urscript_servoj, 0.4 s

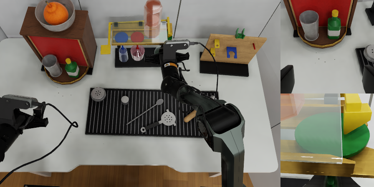R joints 25 124 -74 41 -32 -30, 559 -130 156, 94 7 -34, 7 -100 0, 7. L joints 12 49 -29 -35 25 43, 275 302 258, 81 -11 -57, -14 -99 0, 71. Camera -2 -38 1001, 39 0 -92, 0 -100 0
servoj([0.4314, 2.1618, -1.2972, 0.7111, -0.5639, -0.5279]) # right
rq_move(238) # right
servoj([0.2075, 0.8615, -0.5037, -0.6097, 0.4343, 0.7574]) # left
rq_move(74) # left

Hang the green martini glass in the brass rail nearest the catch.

servoj([0.4772, 2.1890, -1.3483, 0.8225, -0.5787, -0.6038]) # right
rq_move(255) # right
rq_move(72) # left
